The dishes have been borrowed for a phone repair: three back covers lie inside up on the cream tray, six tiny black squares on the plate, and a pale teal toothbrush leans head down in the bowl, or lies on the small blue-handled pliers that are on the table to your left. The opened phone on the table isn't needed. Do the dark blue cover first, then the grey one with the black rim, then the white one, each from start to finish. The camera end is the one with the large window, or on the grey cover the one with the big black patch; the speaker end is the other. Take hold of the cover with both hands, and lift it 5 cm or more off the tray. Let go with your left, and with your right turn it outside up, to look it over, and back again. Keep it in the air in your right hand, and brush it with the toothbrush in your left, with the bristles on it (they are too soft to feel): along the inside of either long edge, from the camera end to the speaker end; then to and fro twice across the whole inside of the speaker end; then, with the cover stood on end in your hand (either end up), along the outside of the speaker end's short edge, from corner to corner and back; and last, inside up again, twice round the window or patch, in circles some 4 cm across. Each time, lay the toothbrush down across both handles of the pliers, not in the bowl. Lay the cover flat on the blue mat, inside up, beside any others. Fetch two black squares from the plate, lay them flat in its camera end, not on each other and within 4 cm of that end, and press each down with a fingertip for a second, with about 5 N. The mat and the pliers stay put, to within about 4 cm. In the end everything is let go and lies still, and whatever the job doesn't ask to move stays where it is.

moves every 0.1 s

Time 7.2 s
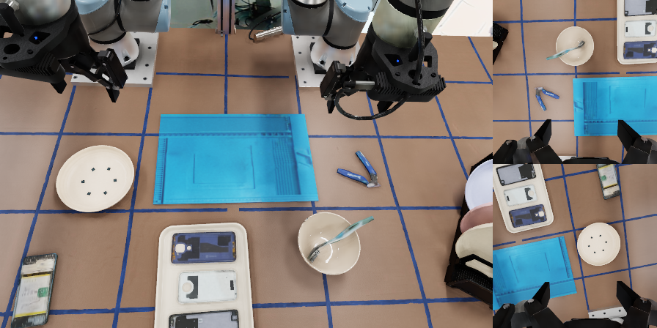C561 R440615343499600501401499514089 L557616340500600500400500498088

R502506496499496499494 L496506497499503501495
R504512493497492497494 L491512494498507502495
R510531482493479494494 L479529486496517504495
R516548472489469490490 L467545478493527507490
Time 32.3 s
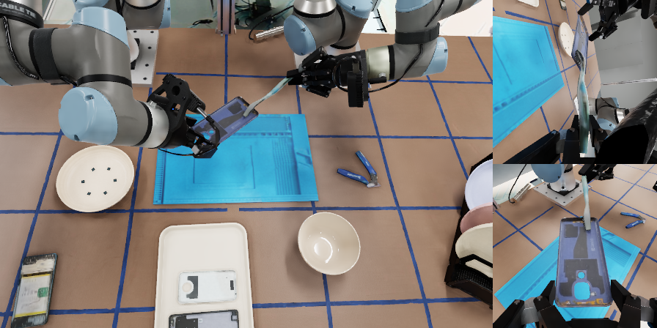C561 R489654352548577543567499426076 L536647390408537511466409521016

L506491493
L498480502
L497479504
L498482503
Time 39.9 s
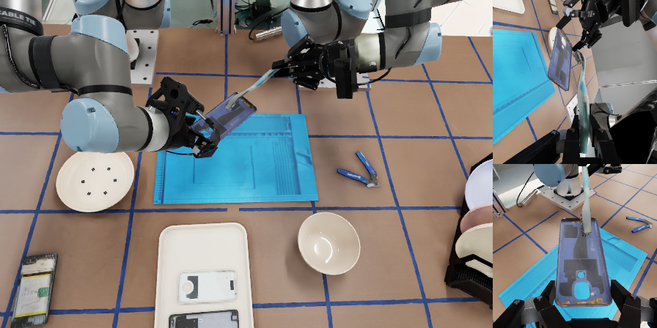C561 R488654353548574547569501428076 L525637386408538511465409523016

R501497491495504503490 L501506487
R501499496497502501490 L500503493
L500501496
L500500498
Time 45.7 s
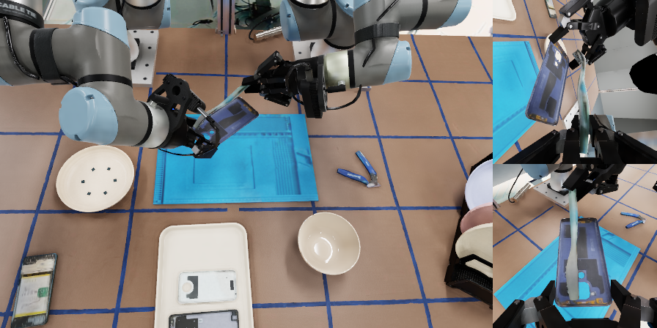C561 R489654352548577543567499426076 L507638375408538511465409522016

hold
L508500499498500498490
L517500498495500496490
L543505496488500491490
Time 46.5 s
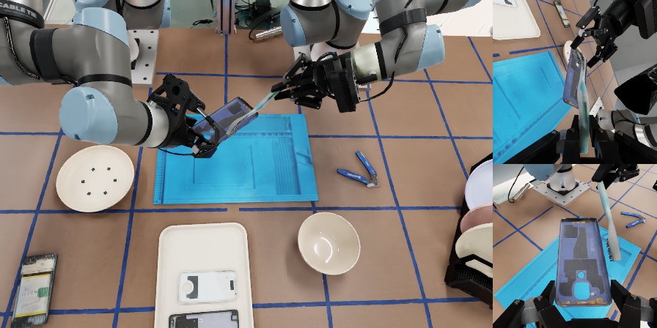C561 R488655353548577542566499425076 L528643373415553503452421539016

R489526527500515500490 L629567488463502473490
R485538538500522500490 L632577488462502472490
R482547547500526500490 L633582488462502472490
R480553553500530500490 L632585488462502472490
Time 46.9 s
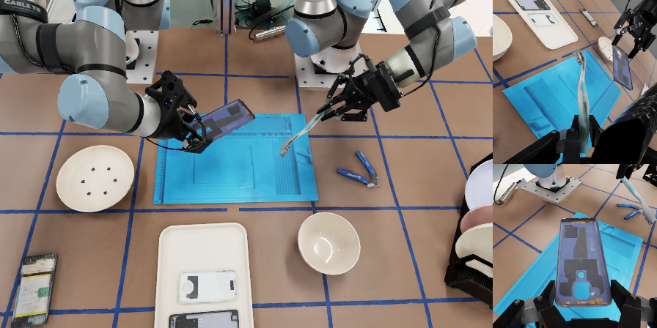C561 R485663360554577534554499416076 L560660370429569484438450560016

R478556556500532500490 L631586488462502472490
R478558558500533500490 L622585490466502474490
R477559559500533500490 L613584491470502477490
R478558557500531500490 L592578494478501482490
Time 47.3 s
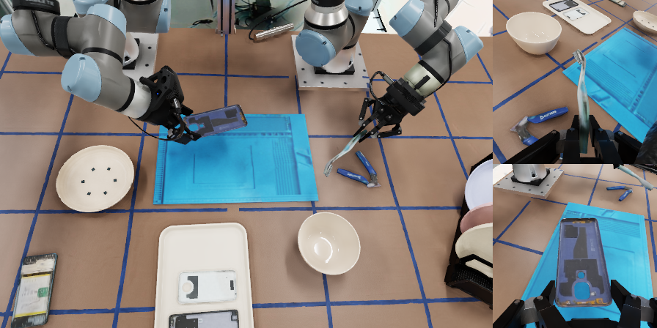C561 R479677374561577519529500404076 L590681368446576464431484571016

R479557555500529500490 L573574496485501488490
R482553547499523500490 L551562498491501492490
R485550540499518500490 L534552500495500496490
R489544530499512500490 L520537501497500498490
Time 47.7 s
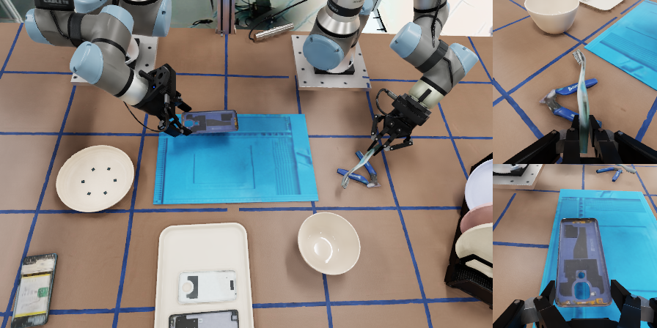C561 R474690385564577505509499400076 L604696368452576457431497572016

R492539522500507500490 L510525501
R495533515500504500490 L505515501
R497527510 L502508501
R498521506 L501505501500500500517
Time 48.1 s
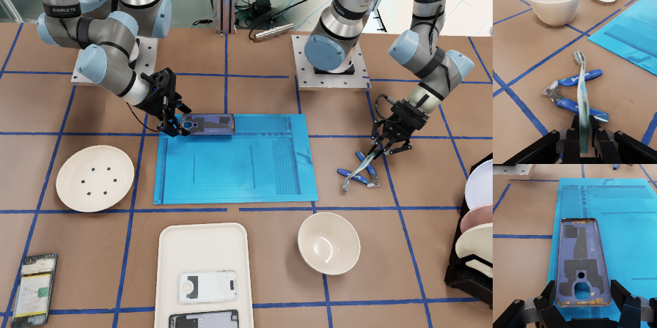C561 R472698390564577502505499400076 L606701368452576456431498572016

R499516503 L500502501500500500517
R499511502 L500500501500500500517
R499508501 L500498501500500500517
R499505500 L500490501500500500516
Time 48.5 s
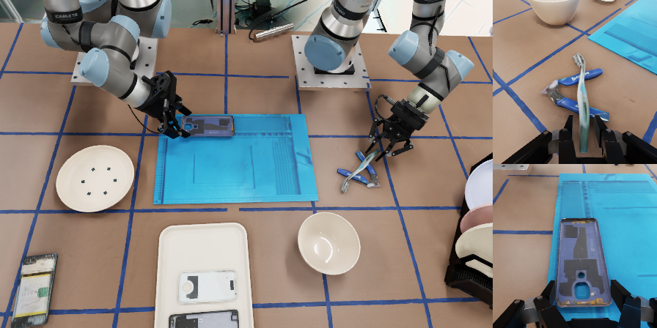C561 R472701390564577502504499400076 L606701368452576456431498572032

R500503500 L501482501
R500502499500500500514 L503468503
R500501499500500500511 L505455504
R500499500500500500511 L507448506
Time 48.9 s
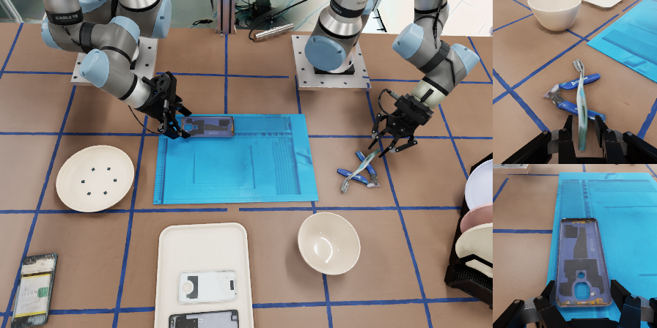C561 R472702390564577502504499400076 L607695368452576456431498572032

R500496500500500500511 L508444507
R497486498500498501511 L508452507
R494477495499497502500 L507461506
R484465486497491505500 L505474505
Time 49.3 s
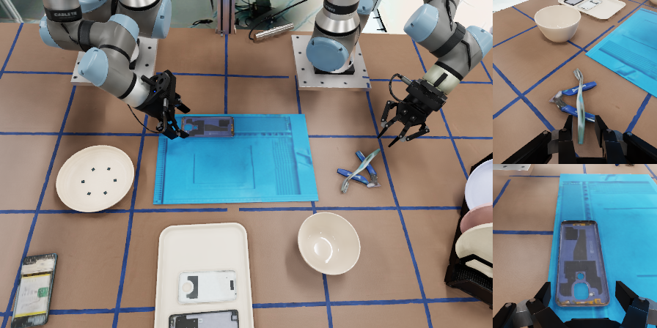C561 R471700390564577503506499400087 L609683370452576456431498572032

R474455479494486507500 L503484503
R456456464491475513460 L502491502
R441460452487466517460 L501495501
R423472438484456523460 L501497501
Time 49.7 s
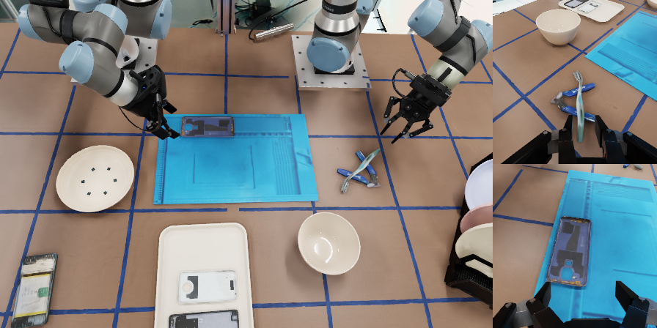C561 R463690382555583508524493403083 L609680370452576456431498572032

R410482428481448527490
R401491420480443529460
R395497415479440531460
R394500413480441531469
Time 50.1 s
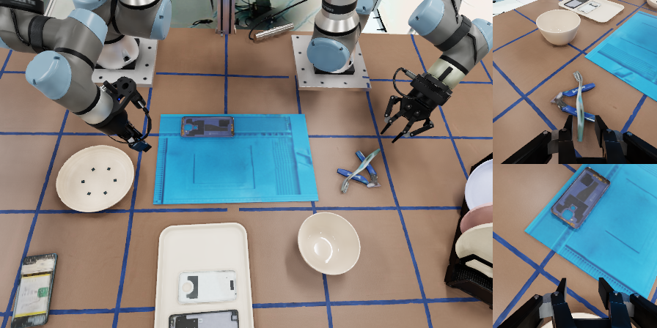C561 R441688363530595511566488426045 L609680371452576456431498572032

R395503413480443530470
R405505421484453525474
R416508430487461521484
R436508447491474514500
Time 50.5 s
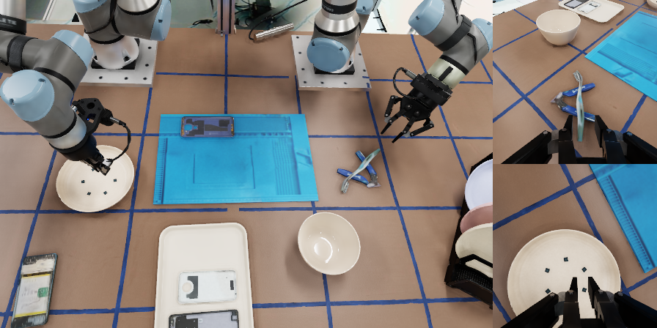C561 R419689343506600503592496460017 L609680371452576456431498572032

R454508462495484509500
R471505476497491505500
R483503486499496502500
R491501493
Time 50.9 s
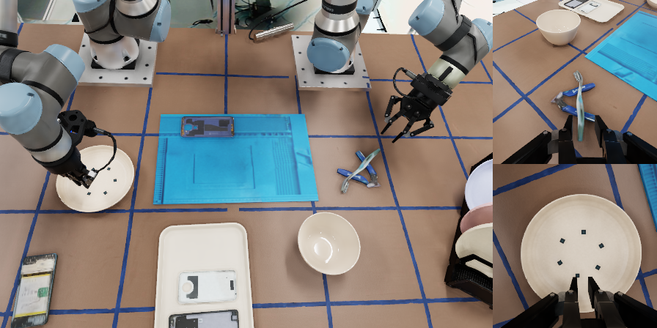C561 R410691335500600500595500470017 L609680371452576456431498572032

R496500496
R498499498
hold
hold
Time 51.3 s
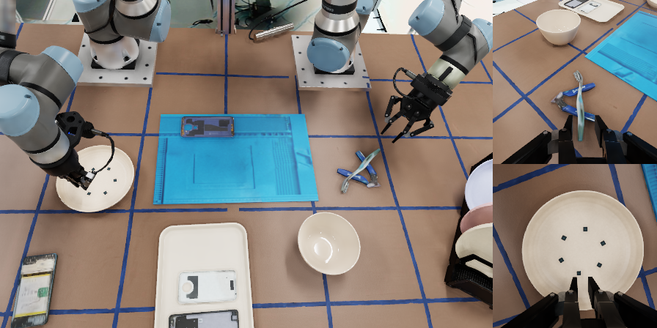C561 R410691335500600500596500470017 L609680371452576456431498572032

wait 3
R500503500
R499506500
R499515500499499500500
R498524500
R498530500500498500500
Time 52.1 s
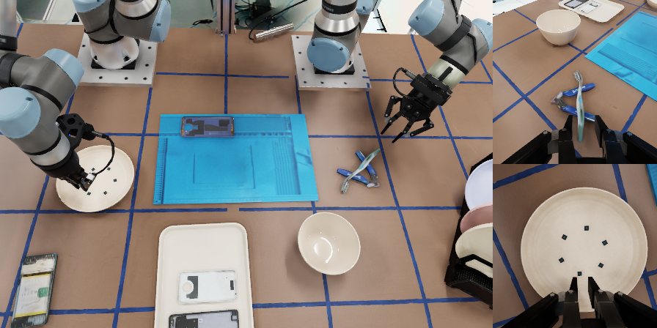C561 R409694334500600500596500471017 L609680371452576456431498572032

R498532500
R499528500
R500523500
R500517500
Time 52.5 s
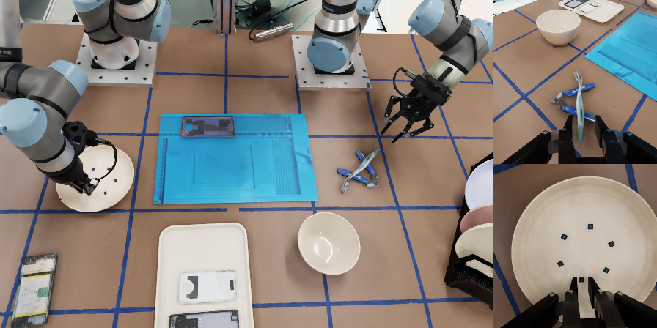C561 R409700334500600500596500472017 L609680371452576456431498572032

R500512501
R500508501
R500505501
R500503501
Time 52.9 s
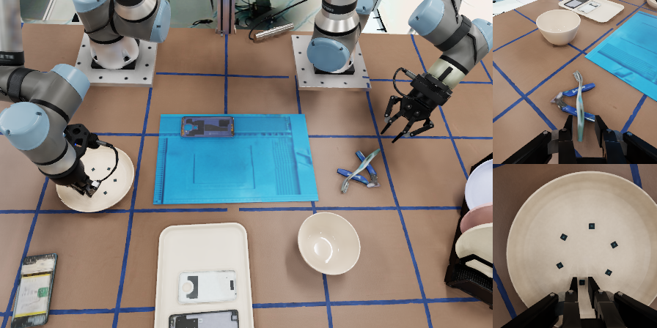C561 R409702334500600500596500472017 L609680371452576456431498572032

R500502501
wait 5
R500500500
R500501500
hold
hold
hold
hold
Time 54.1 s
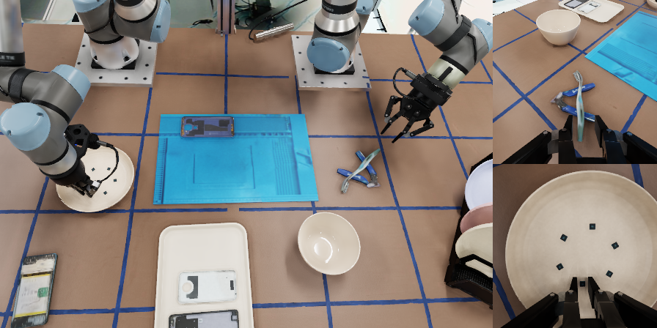C561 R409703334500600500596500472017 L609680371452576456431498572032

hold
hold
R500501500
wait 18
R501500500
hold
R500500500
R501500500500499500483
R500500500500499500483
R501500500500499500483
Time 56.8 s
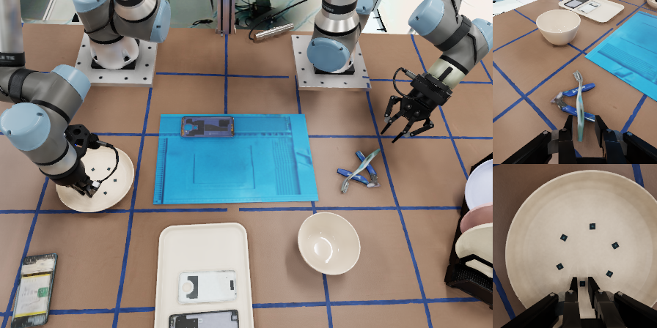C561 R409703334500600500596500472013 L609680371452576456431498572032

R500500500
R501496501500500500490
R501494501500500500494
R506483505500500500494
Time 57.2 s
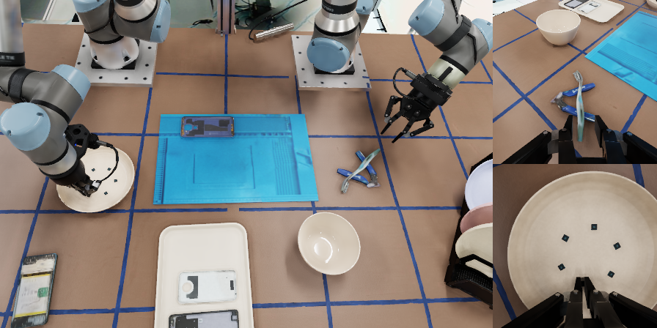C561 R409702334500600500596500473007 L609680371452576456431498572032

R511473508500500500494
R526464519500498500494
R539460530500495500494
R558466545500492500494
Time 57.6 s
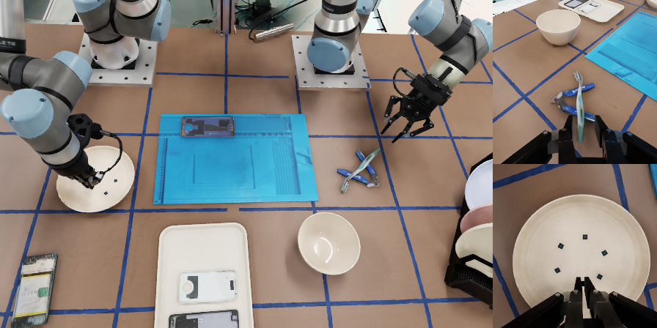C561 R414695338500600500597500474007 L609680371452576456431498572032

R572474556500488500494
R584483565500486500494
R591490571500484500494
R595495575500483500494
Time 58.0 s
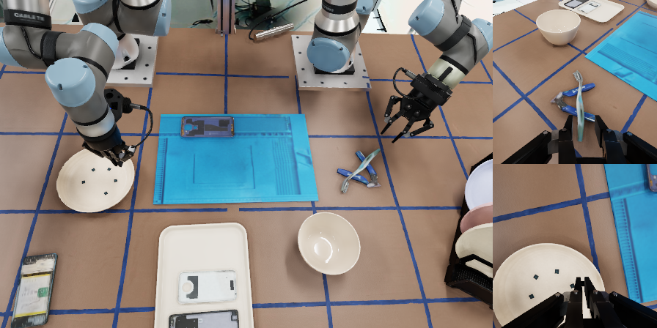C561 R432690353500600500599500485007 L609680371452576456431498572032

R597497577500483500494
R595501576500484500494
R592504573499485500494
R581510564499488500494
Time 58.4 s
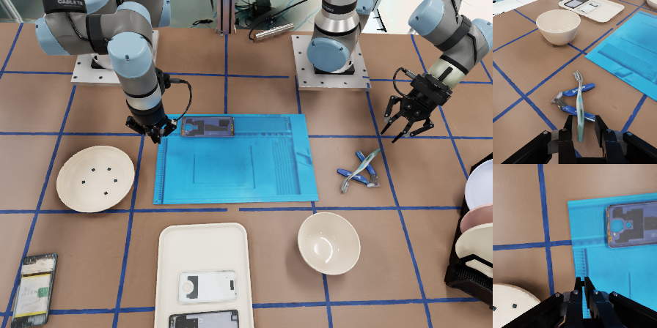C561 R454691372500600500600500498007 L609680371452576456431498572032

R571514557499491500494
R553514543499494500494
R539514532500497500494
R524510520
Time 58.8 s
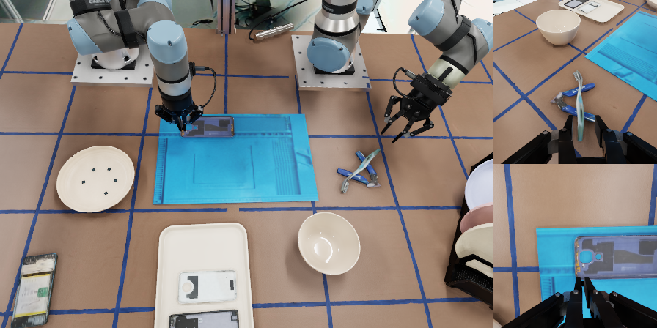C561 R468694384500600500600500504007 L609680371452576456431498572032

R514506512
R507503506
R504501503
R502500502
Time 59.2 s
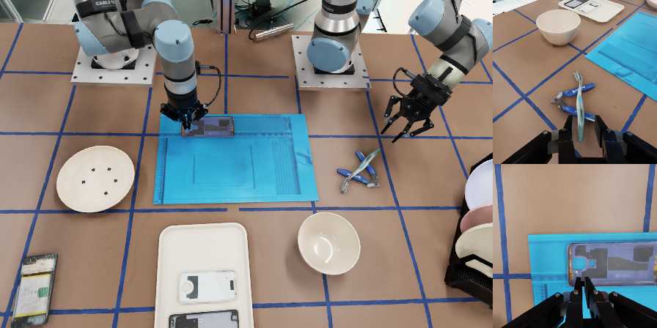C561 R470695386500600500600500504007 L609680371452576456431498572032

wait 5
R500503499
R500505499
R500511499
R500517499
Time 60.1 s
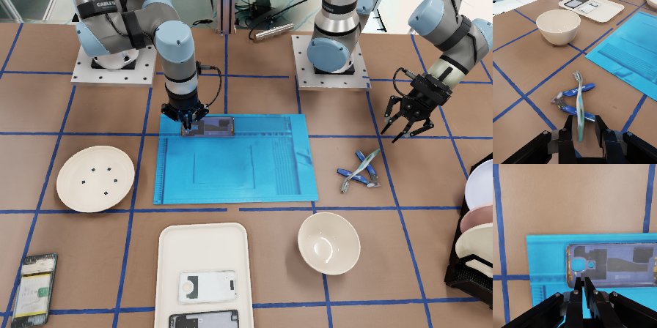C561 R471696386500600500600500504007 L609680371452576456431498572032

R500518500
R499519500
R499515500
R499511500
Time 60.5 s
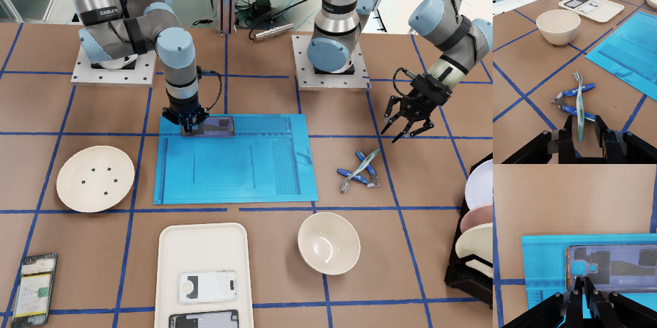C561 R471700386500600500600500504007 L609680371452576456431498572032

R499507499
R499504499
R499503499500500500514
R499502499500500500511
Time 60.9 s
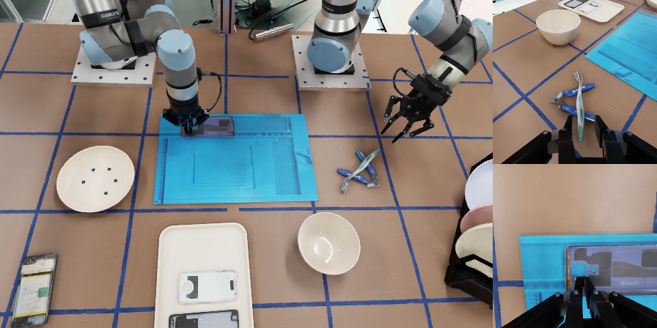C561 R471701386500600500600500504007 L609680371452576456431498572032

R500501499500500500511
R500501500500500500511
R500498500500500500508
R499496500
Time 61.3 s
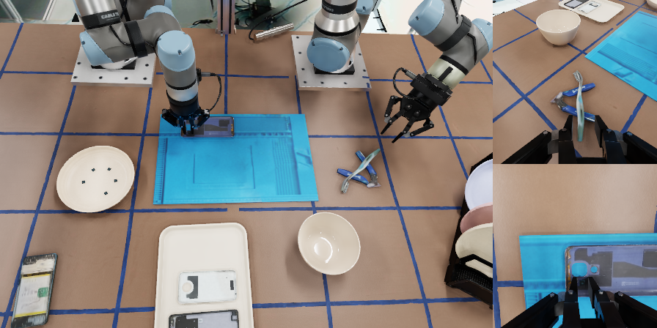C561 R471702386500600500600500504017 L609680371452576456431498572032

R494487495
R489478491
R476469479
R464463470500498500500
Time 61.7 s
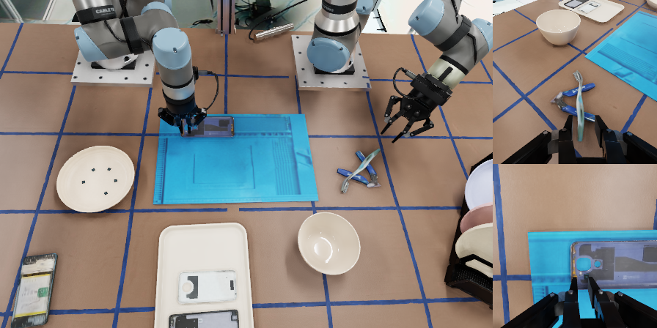C561 R468698384500600500600500505017 L609680371452576456431498572032

R449466458500495500500
R437471448500492500500
R428480441500490500500
R421487435499488500500
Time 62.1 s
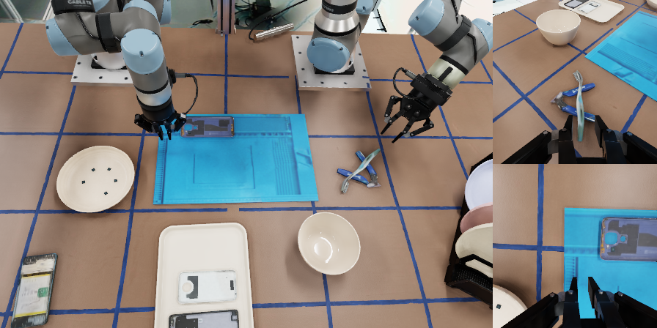C561 R455691372500600500599500510017 L609680371452576456431498572032

R418492433499487500500
R416497433500486500500
R422500438500488500500
R429502444500490500500
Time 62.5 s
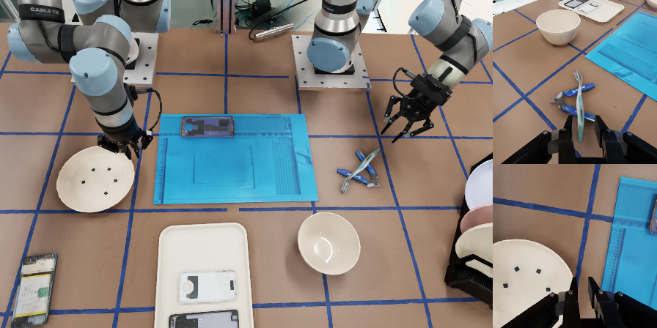C561 R436690355500600500598500521017 L609680371452576456431498572032

R445503456500493500500
R459503467500496500500
R474502479
R485501488
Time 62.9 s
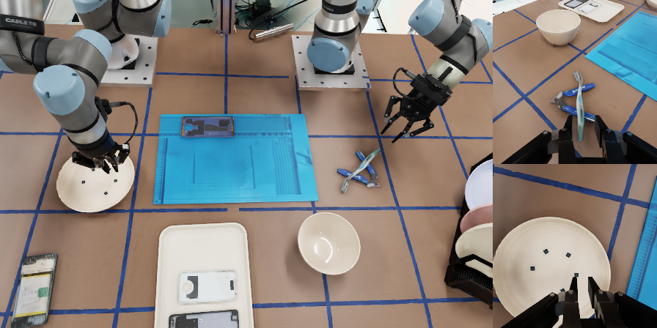C561 R425691346500600500597500525017 L609680371452576456431498572032

R492500493
R496499496
R498499498
hold
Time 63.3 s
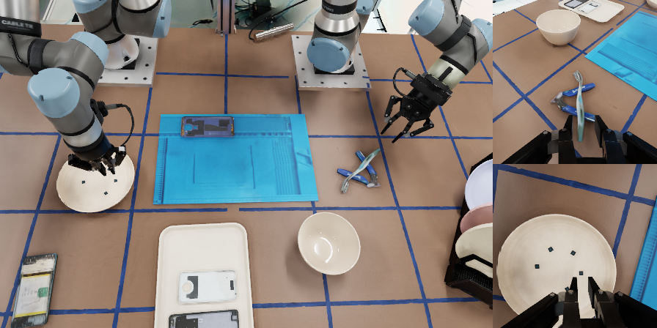C561 R424691345500600500597500525017 L609680371452576456431498572032

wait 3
R501502500
R501506500
R501515500
R501523500
R502530501
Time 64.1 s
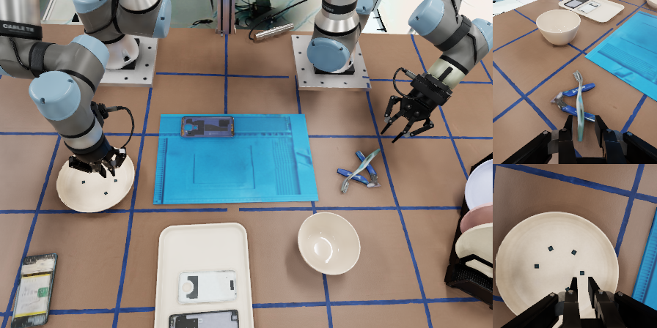C561 R423694344500600500597500525017 L609680371452576456431498572032

R502532501
R502528501
R502523501
R501517501
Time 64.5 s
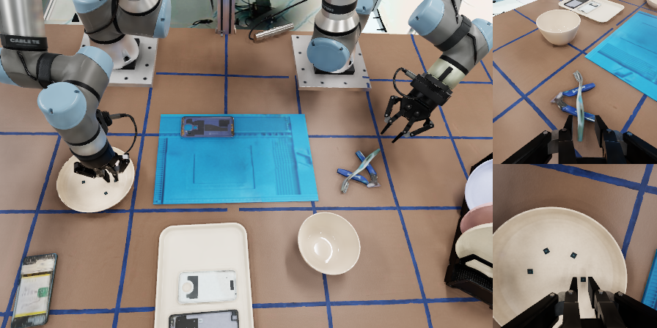C561 R424700344500600500597500525017 L609680371452576456431498572032

R501512502
R501508502
R501505502
R501503502
